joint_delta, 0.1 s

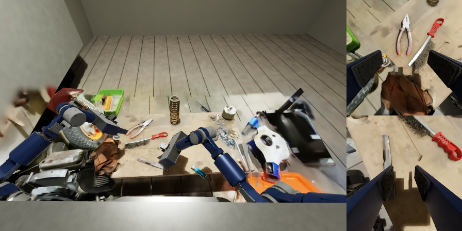R joints -71 103 62 -70 15 68 -38, 489 54 59, 22 45 -86, 91 -42 1, 38. L joints -111 -69 124 -97 -31 72 3, 608 287 132, 39 -32 -86, -63 -78 0, 83. Torso joints 113. Base. Camera 118 -2 781, 67 0 -75, 1 -100 0

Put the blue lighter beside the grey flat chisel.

R460395484393546501562501 L500500500500500500500498 B500500500
